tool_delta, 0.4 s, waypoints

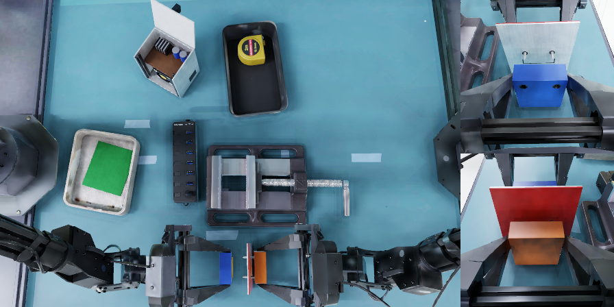R 42 758 -44, -92 38 0, 0 0 100, 54. L -39 750 -45, 92 40 1, 1 2 -100, 54. Camera 806, -3 98 22, 100 3 0

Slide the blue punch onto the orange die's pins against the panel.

R500499499500498499486 L504501503499502499486
